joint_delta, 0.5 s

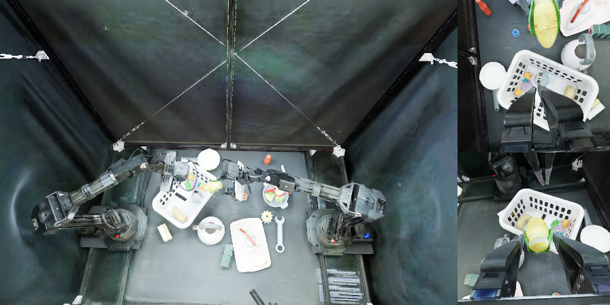R joints -22 -1 14 42 26 -44, 123 38 270, 2 85 -53, 100 -6 -7, 43. L joints 36 -24 24 -18 60 46, 150 169 269, 6 -57 -82, -99 8 -13, 0. Camera -228 1 1248, 45 0 -89, 2 -100 1

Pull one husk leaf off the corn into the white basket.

R490466517491519508457 L550529560504471617548
